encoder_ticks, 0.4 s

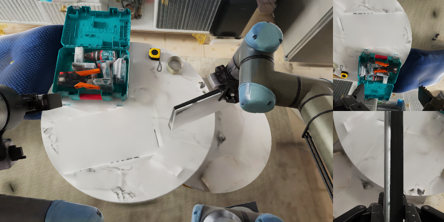R joints 72 -96 120 -117 -89 59, 445 -221 254, 5 2 -100, 97 25 5, 27. L joints 73 -127 113 -103 -82 -15, 367 293 502, 47 2 -88, -2 100 1, 87. Camera 133 90 963, 36 -15 -92, -17 -98 9
2871,961,3416,716,1035,2715,27,2883,601,3334,875,1114,1878,87

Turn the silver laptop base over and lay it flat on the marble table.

2915,1003,3360,790,1024,3144,0,2883,601,3334,875,1114,1878,88
